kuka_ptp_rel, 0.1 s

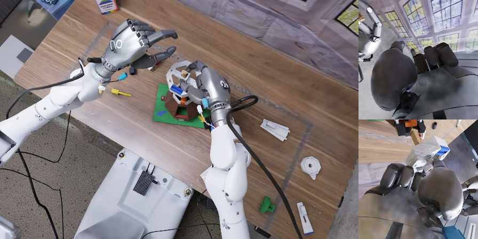R joints -36 -40 -23 -124 -3 -28 26, 577 -13 306, 5 76 -65, -100 5 -2, 23, tips -35 -150 236, -34 -183 238, -13 -152 139, 9 -147 136, 26 -157 126. L joints 41 39 26 -112 51 -4 25, 598 34 427, 74 -62 -26, 38 7 92, 24, tips -35 142 237, -34 174 237, -12 143 142, 9 141 144, 23 151 131. Camera 318 -134 956, 20 11 -97, 48 -88 0

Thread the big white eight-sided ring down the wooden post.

R: PTP_REL {A1 -0.25, A2 -0.01, A3 -0.06, A4 0.29, A5 -0.09, A6 0.50, A7 -0.25}
R: GRIP(0.0)
L: GRIP(22.6)
